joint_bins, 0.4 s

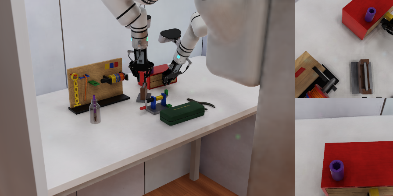R joints 50 108 -136 -58 -157 -51 245, 486 -139 25, 53 -1 -85, -3 -100 0, 12. L joints -61 -106 114 64 129 77 -185, 415 48 103, 18 -18 -97, -72 -70 0, 17. Camera -631 852 578, 72 -57 -39, -62 -78 0

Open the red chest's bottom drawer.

114 125 122 98 114 113 142 0 128 128 128 128 128 128 128 64
